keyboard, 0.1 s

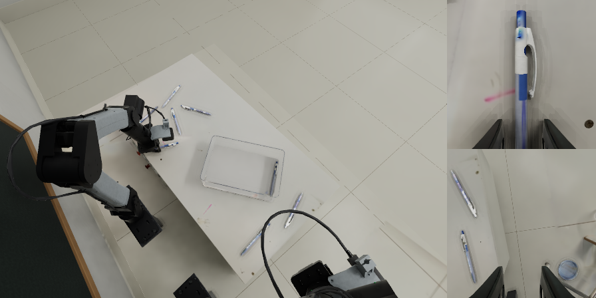R 204 531 -42, 40 89 22, 50 -1 -87, 28. L -258 792 396, 25 97 7, 28 -1 -96, 30. Camera 809, 0 90 44, 100 0 0

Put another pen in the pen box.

-
